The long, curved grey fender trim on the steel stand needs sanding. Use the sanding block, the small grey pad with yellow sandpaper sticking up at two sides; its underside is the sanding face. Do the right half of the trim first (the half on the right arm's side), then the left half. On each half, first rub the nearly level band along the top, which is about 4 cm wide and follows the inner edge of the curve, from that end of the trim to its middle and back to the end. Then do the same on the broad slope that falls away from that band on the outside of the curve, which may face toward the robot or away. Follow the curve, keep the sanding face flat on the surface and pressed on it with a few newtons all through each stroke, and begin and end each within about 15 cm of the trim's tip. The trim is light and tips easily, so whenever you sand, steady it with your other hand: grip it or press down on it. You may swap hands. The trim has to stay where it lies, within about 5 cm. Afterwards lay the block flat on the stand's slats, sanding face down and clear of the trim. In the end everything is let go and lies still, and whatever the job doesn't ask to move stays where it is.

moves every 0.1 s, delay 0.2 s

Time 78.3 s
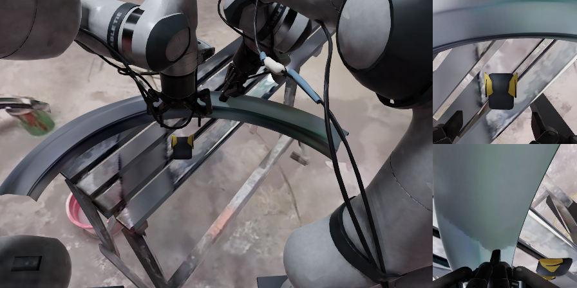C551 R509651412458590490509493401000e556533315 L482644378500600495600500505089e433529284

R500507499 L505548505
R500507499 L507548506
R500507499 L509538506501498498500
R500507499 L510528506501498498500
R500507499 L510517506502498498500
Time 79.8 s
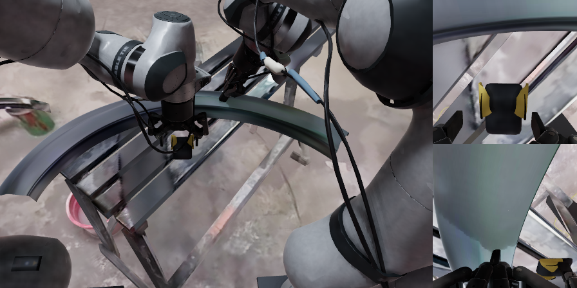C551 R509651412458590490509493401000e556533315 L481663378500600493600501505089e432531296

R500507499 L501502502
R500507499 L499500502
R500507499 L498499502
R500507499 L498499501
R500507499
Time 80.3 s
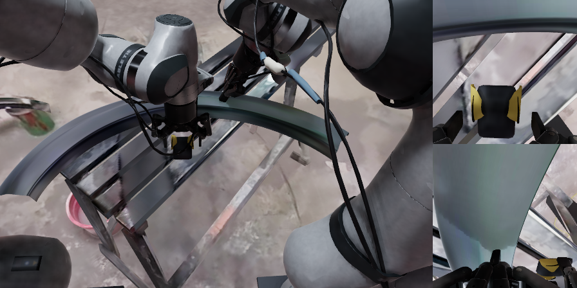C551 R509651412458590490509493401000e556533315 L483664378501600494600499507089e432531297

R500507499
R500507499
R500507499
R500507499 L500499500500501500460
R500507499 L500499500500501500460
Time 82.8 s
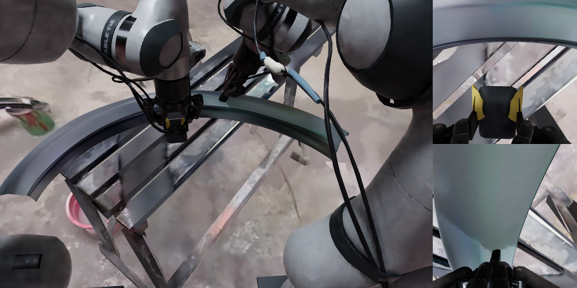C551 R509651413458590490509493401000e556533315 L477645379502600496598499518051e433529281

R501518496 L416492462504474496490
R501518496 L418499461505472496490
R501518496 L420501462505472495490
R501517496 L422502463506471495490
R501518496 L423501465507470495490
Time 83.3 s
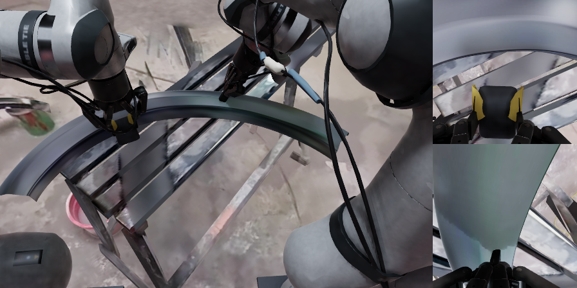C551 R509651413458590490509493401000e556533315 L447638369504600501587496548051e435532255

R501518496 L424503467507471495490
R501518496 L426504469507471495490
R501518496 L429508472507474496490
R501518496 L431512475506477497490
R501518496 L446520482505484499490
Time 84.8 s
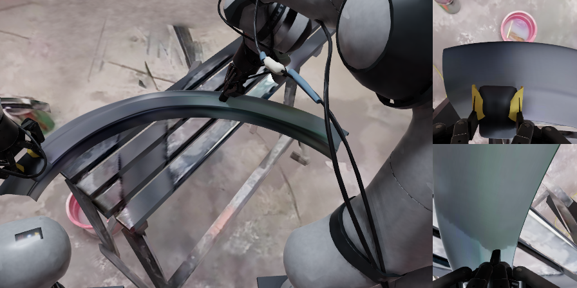C551 R509651413458590490509493401000e556533315 L399650350505599514548485586051e445540241

R501518496 L502502504
R501518496 L502502504
R501518496 L501502504
R501518496 L500501502
R501518496
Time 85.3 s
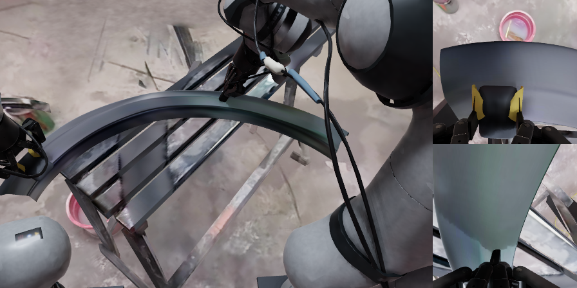C551 R509651413458590490509493401000e556533315 L399650351506599515549484586051e445539242

R501518496
R501518496
R501518496
R501518496
R501518496
R501518496 L506504514498501498490
R501518496 L512508527497503496490
R501518496 L516511535496504495490
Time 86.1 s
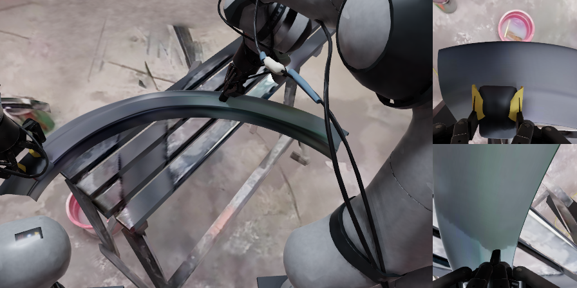C551 R509651413458590490509493401000e556533315 L399651351507599515549483585051e444538243

R501518496 L523508542495506496490
R501518496 L529504545494509497490
R501518496 L533499547494510498490
R501518495 L500500500500500500490
R501518495 L500500500
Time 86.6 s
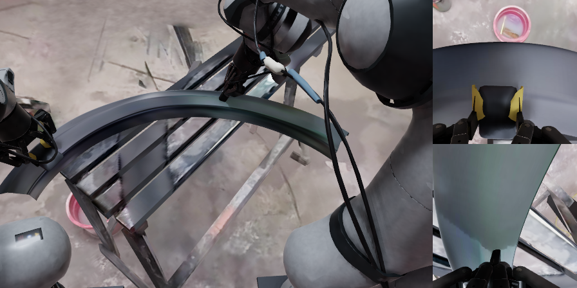C551 R509651413458590491508494401000e556533315 L402652359509599513552484584051e439533253

R501518495 L495501493
R502518495 L496501493
R502518495 L497501493
R502518495 L498501493
R502518495 L498501493
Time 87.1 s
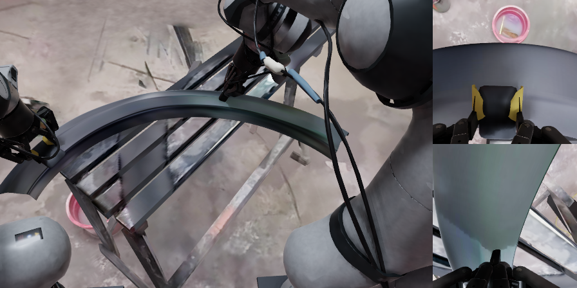C551 R509651413458590491508494401000e556533315 L402652361509599512553485583051e439533255

R502518495 L498501494
R502518495 L498501494
R502518495 L499501495
R502518495 L500500497
R502518495
R502518495
R502518495
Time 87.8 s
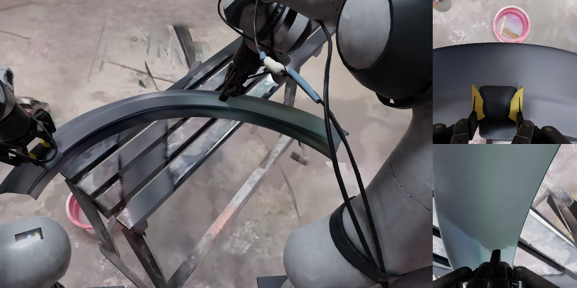C551 R509651413458590491508494401000e556533315 L401652359509599513552484584051e439533253

R502518495 L501500502
R502518495 L501500502
R502518495 L507504509499504499490
R502518495 L513509515498507498490
R502518495 L521507527496509498490
R502518495 L529506538494510497490
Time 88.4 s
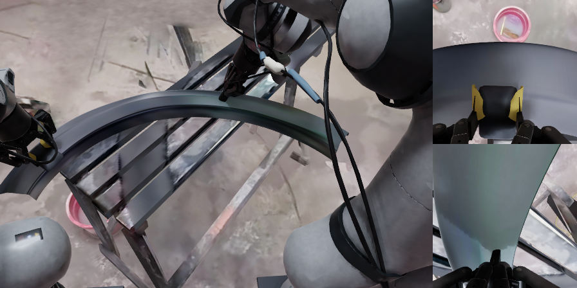C551 R509651413458590491508494401000e556533315 L402652359509599513553484583051e439533253

R502518495 L500500500500500500490
R502518495 L500500500
R502518494 L495501494
R502518494 L496501495
R502518494 L496501496
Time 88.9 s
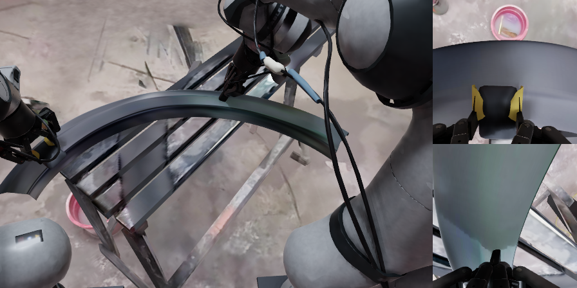C551 R509651413458590491508494401000e556533315 L403652360509599512556485581051e438533253

R502518494 L497500497
R502518494 L497500498
R502518494 L497500498
R502518494 L497500499
R502518494
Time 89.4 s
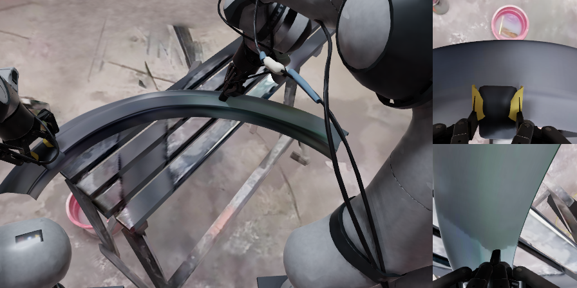C551 R509651413458590491508494401000e556533315 L403652359509599513556485582051e438533252

R502518494
R502518494
R502518494
R502518494 L502500502
R502518494 L506499508499500499490
R502518494 L510499515499500498490
R502518494 L519498527497503497490
R502518494 L526498538495506497490
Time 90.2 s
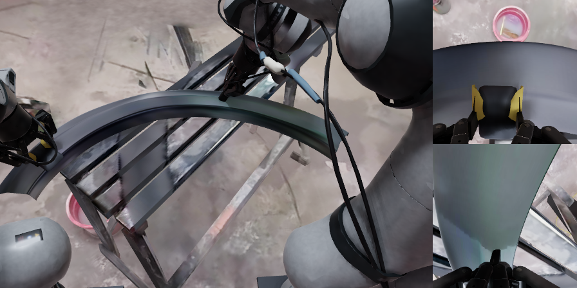C551 R509651413458590491508494401000e556533315 L402652359509599513554485582051e439533253

R502518494 L527499539494506496490
R502518494 L533500542493508496490
R502518494 L535501542493510496490
R502518494 L500500500500500500490
R502518494 L500500500
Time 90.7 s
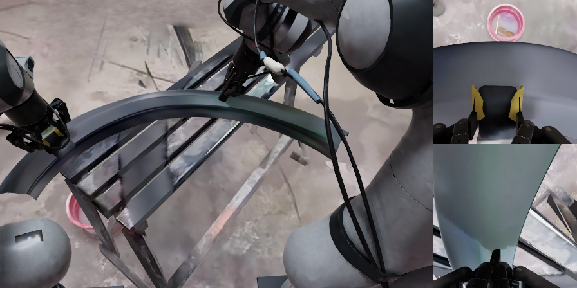C551 R509651413458590491508494401000e556533315 L407651368509599511559486580051e436531260

R502518494 L495501494
R502518494 L496501495
R502518494 L498500497
R502518494 L498500498
R502518494
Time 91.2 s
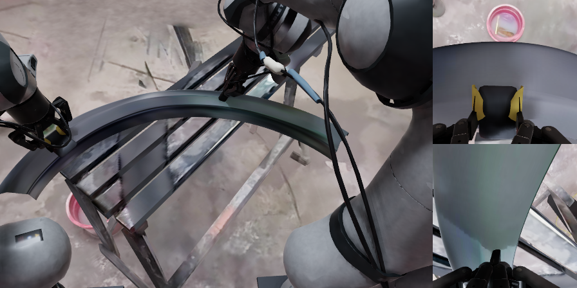C551 R509651413458590491508494401000e556533315 L407651369508599510559487580051e436531261

R502518494
R502518494
R502518494
R502518494 L502500501
R502518494 L502500501
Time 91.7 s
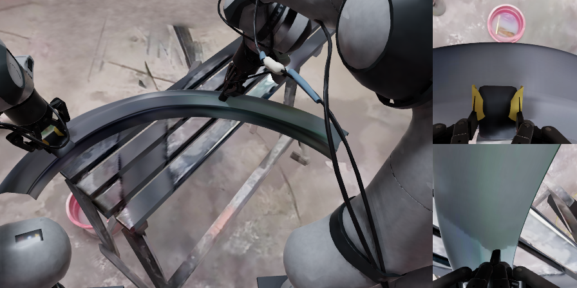C551 R509651413458590491508494401000e556533315 L407651368509599510558486580051e436531260

R502518494 L501502493501502500490
R502518494 L500505484
R502518494 L495507478502500499490
R502518494 L490508473503498499490
R502518494 L494506485502500498490
R502518494 L501505498500502497490
R503518494 L508503511498504497490
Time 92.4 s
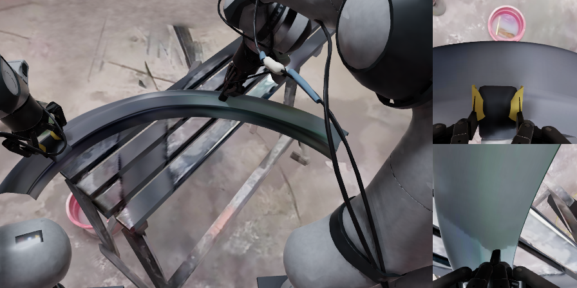C551 R509651413458590491508494401000e556533315 L405651364509599513556484581051e437532257

R503518494 L513503519496506497490
R503518494 L517502526495507497490
R503518494 L520502529494508497490
R502518494 L522503530493508498490
R503518494 L523503529493508498490
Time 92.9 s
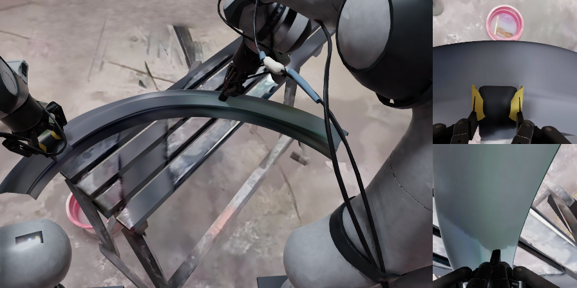C551 R509651413458590491508494401000e556533315 L406651366510599513558484580051e436532257

R503518494 L525503527493508498490
R503518494 L525503526493507498490
R502518494 L526503525493507498490
R502518494 L500500500500500500490
R503518494 L500500500
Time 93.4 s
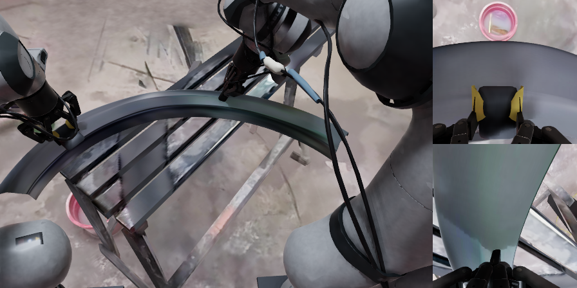C551 R509651413458590491508494401000e556533315 L412650374511599510564485575051e433530265

R503518494 L496501496
R503518494 L497500497
R502518494 L498500498
R503518494 L498500499
R502518494 L498500499
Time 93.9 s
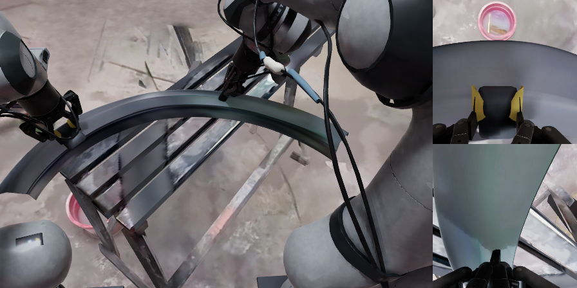C551 R509651413458590491508494401000e556533315 L412650374511599510565485575051e433529265

R503518494 L498500499
R503518494 L498500499
R503518494
R503518494
R503518494
R503518494
R502518494
R503518494
R502518494
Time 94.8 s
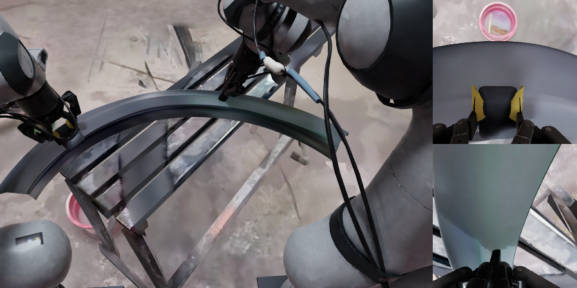C551 R509651413458590491508494401000e556533315 L411650374511599510564485576051e433529266

R502518494 L508501506498503498490
R503518494 L514502511497505495490
R502518494 L525501522495508496490
R503518494 L534501532494511496490
R503518494 L540501540493513497490
R503518494 L535501536493512497490
R502518494 L535502535493511498490
R503518494 L535503533493511499490
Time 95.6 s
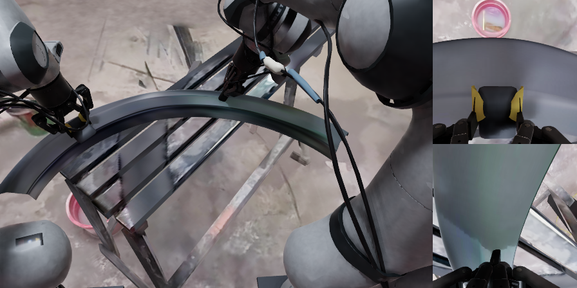C551 R509651413458590491508494401000e556533315 L419649381513599507569486571051e431529271

R503518494 L540503535493512499490
R502518494 L535504529493511500490
R503518494 L537504529493511500490
R503518494 L538505529493512500490
R503518494 L543505530493513500490
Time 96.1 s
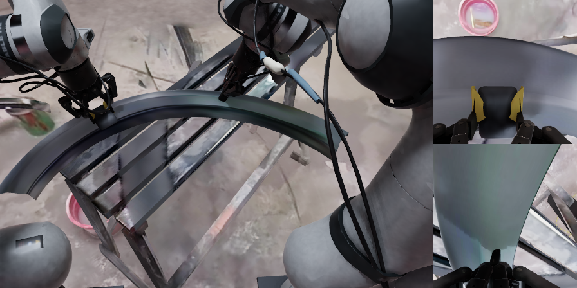C551 R509651413458590491508494401000e556533315 L431648391514599502577488562052e428528283

R502518494 L537505526493511500490
R502518494 L539506526493511500490
R502518494 L540507525493512501490
R503518494 L544507526493513501490
R503518494 L538507523494511501490
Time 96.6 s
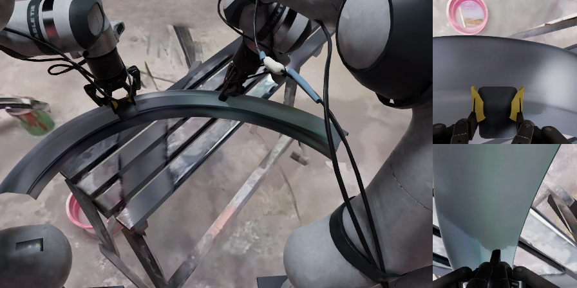C551 R509651413458590491508494401000e556533315 L444648399514599497585490552052e426530293

R503518494 L540508522494511501490
R503518494 L541509521494511502490
R502518494 L545509521493512502490
R503518494 L540509518494510502490
R503518494 L542510517494511502490
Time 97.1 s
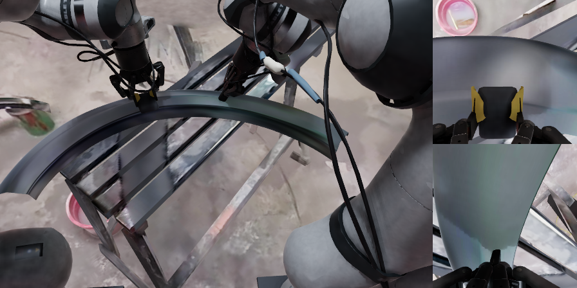C551 R509651413458590491508494401000e556533315 L458648405511599492591493540052e424533304

R503518494 L541510517495511503490
R503518494 L546510517495513504490
R503518494 L539510515495511504490
R503518494 L500500500500500500490
R503518494 L500500500
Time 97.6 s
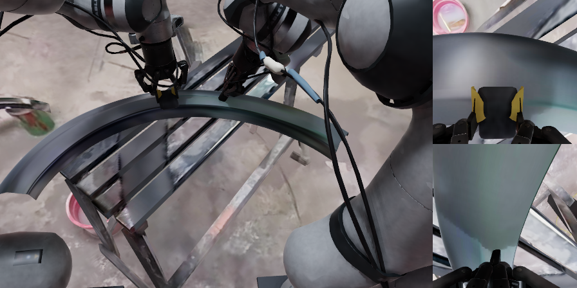C551 R509651413458590491508494401000e556533315 L471648409509599488595495531052e425536312

R503518494 L492501499
R503518494 L491501500
R503518494 L495502499
R503518494 L498503498
R503518494 L499503498
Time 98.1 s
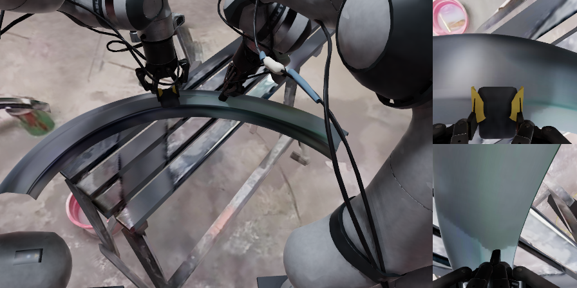C551 R509651413458590491508494401000e556533315 L471647409509599488595495531052e425536313

R503518494 L499503498
R503518494 L499502499
R503518494
R503518494
R503518494
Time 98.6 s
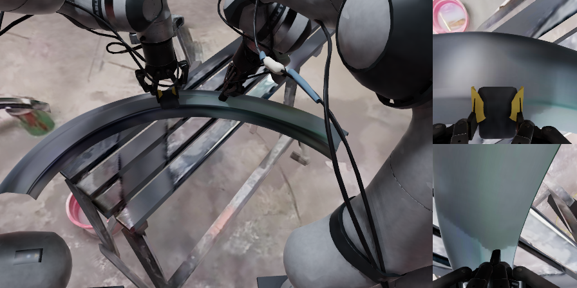C551 R509651413458590491508494401000e556533315 L471648408509599488595495531052e425536312

R503518494
R503518494
R503518494
R503518494
R503518494 L506504506498504500490
R503518494 L512508512495507501490
R503518494 L523510515495510503490
R503518494 L533511518494511505490
R503518494 L518508510495507507490
R503518494 L501507501497502509490
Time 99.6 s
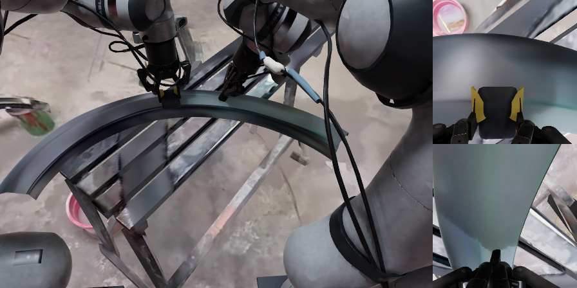C551 R509651413458590491508494401000e556533315 L473648410508599487596496527052e425537314

R503518494 L478505493498497507490
R503518494 L464504486499494505490
R503518494 L451504480500492503490
R503518494 L453504480500492503490
R503518494 L450504479501491502490
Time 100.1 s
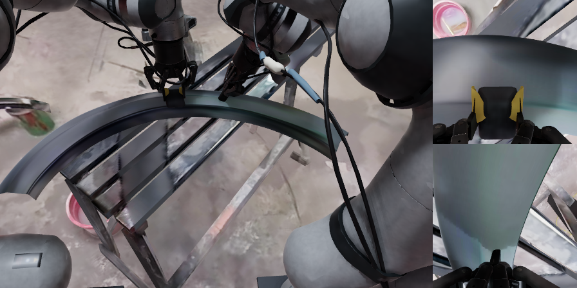C551 R509651413458590491508494401000e556533315 L474648410504599486597499525052e426539316

R503518494 L449504478502491501490
R504517494 L447505477502490500490
R504517494 L457505480501493500490
R504517494 L456505478501492500490
R504517494 L457505477502492500490
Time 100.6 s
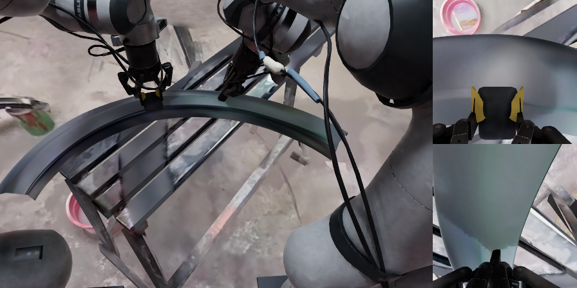C551 R508651413457590491508494401000e556533315 L458648405507599489592498538052e424534306

R504517494 L454505474503490500490
R505517494 L461505477502493500490
R505517494 L460505474502493501490
R505517494 L460505472502492500490
R505517494498498499500 L458505470503491500490
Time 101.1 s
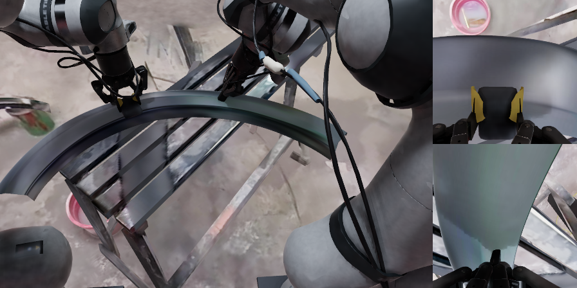C551 R508651413457590491508494400000e556533315 L444648399509599493587495549052e425530296

R505517494498498499500 L465505474502493500490
R505517494498498499500 L464505471502493501490
R505517494498498499500 L465505470502492500490
R505517494498498499500 L462506467503491500490
R506517494498498499500 L468505472502493500490
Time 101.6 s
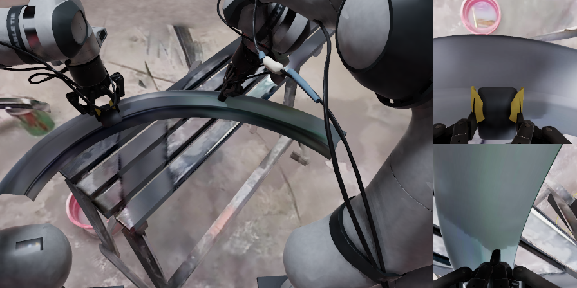C551 R508651413457590491508494400000e556533315 L432649391511599498580493559052e427529285

R506517494498498499500 L468505469503493501490
R506517494498498499500 L500500500500500500490
R506517494498498499500 L500500500500500500490
R506517494498498499500 L505499504
R506517494499498499500 L505500505
